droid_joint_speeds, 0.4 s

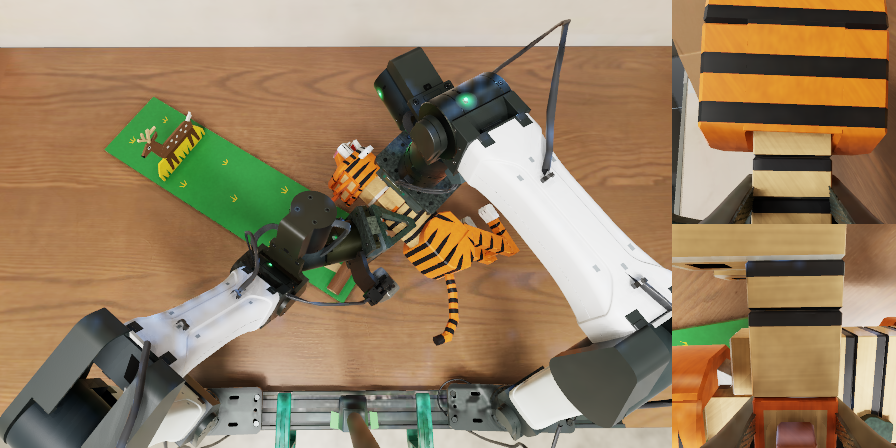R joints 31 103 99 -77 -2 74, 315 -70 213, 13 9 -99, -70 -70 -16, 31. L joints -39 89 36 34 32 103, 268 -74 173, 29 -91 -30, -6 30 -95, 32. Camera 65 33 784, 33 -1 -95, -1 -100 0

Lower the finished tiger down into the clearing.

[0.00, 0.00, 0.00, 0.00, 0.00, 0.00, 0.36, 0.00, -0.01, 0.00, -0.04, -0.01, 0.00, 1.00]
